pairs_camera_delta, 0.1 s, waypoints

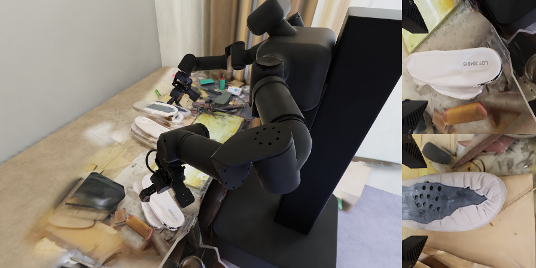R -193 -156 1439, -38 58 72, -46 56 -69, 108. L -147 216 842, -24 49 84, -82 36 -44, 108. Camera 806, 0 -78 -63

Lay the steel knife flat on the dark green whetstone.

R: position x=+19 y=-15 z=-25 rotation rx=+0.0 ry=+0.0 rz=+0.1 grip=-1 | L: position x=+0 y=+0 z=+0 rotation rx=+0.0 ry=+0.1 rz=+0.0
